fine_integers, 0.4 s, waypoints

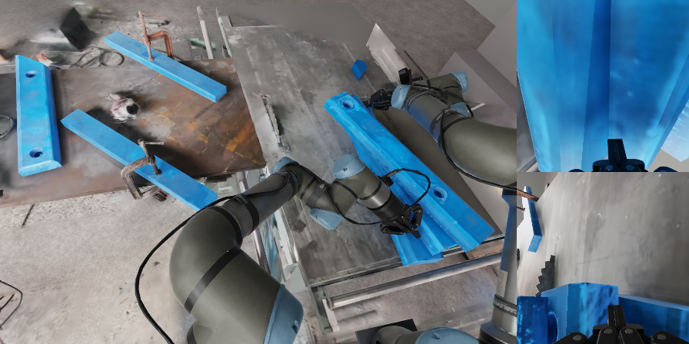R 799 -589 70, 33 76 -56, 11 -62 -78, 0. L 281 -535 72, -49 -71 -50, 12 -62 77, 0. Camera 94 30 799, 52 -18 -84, -19 -98 9
79893,-58933,6976,-21957,649,-4385,0,28128,-53490,7210,21540,-1458,-6417,1

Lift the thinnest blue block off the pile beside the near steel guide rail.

79952,-57545,7253,-21840,337,-4493,17,28012,-54777,7228,21514,-1023,-6211,17
